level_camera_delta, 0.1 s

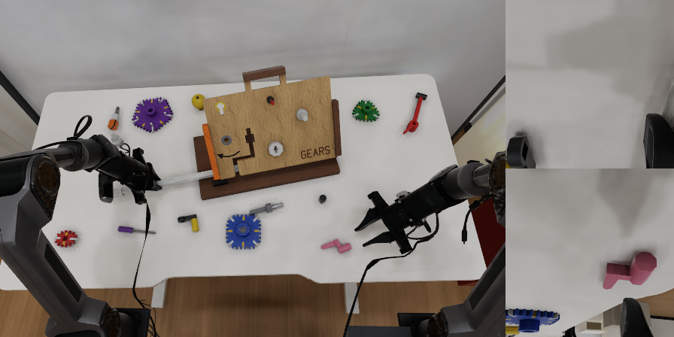R 213 813 192, -61 75 -25, 38 0 -93, 30. L -306 830 339, 27 96 5, -19 0 98, 14. Camera 873, -5 91 41, 100 6 0

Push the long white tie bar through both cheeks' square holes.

R500500500500500500499 L506500502500501500486
